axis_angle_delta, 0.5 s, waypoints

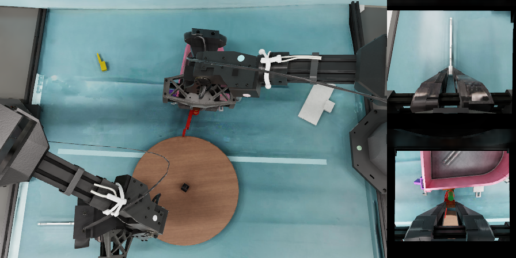R 87 3 68, 4 2 -100, -5 -100 -2, 17. L -180 224 19, -3 70 -71, 100 5 0, 7. Camera -184 37 815, 27 -3 -96, 2 -100 4

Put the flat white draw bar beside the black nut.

right rotation: -0.45 -0.37 0.81 0.1; gripper: 0.0
left position: 0.2 -0.2 4.5; rotation: -0.86 -0.46 0.22 6.6; gripper: 0.0
